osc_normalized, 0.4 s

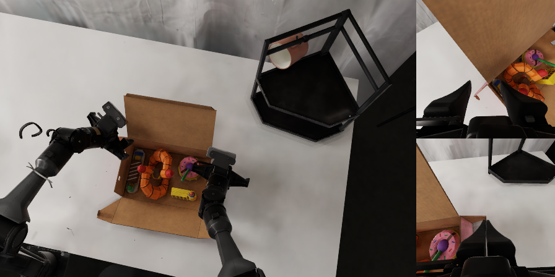R 392 -156 86, 67 -5 -74, -8 -100 0, 3. L 403 150 133, 40 -32 -86, -62 -78 0, 63. Camera 122 -165 1272, 27 6 -96, 21 -98 0

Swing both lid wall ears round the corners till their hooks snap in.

[0.000, 0.000, 0.000, 0.000, 0.000, 0.000, 1.00, 0.003, 0.000, 0.001, 0.000, 0.000, 0.000, -0.26]
